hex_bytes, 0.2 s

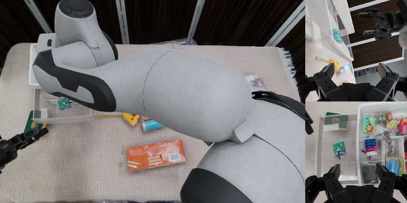R -261 648 334, -34 94 -3, -8 0 100, 70. L -356 701 162, 82 -1 57, 14 -97 -21, 85. Camera 869, 3 93 36, 100 -3 0

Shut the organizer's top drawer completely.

8008008008008008002E37B1819894800800800003
